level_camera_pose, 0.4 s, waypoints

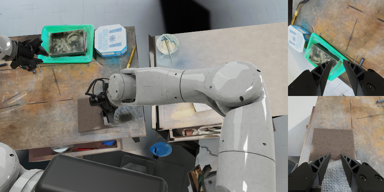R -166 833 178, -49 87 -8, -16 0 99, 30. L -398 768 369, 23 94 27, -76 34 -55, 39. Camera 874, 0 96 27, 100 0 0
R459708294451587492484500599030 L401692342523594527424534445039

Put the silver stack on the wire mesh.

R458701294451587492484501599030 L400692342522594527424534445040
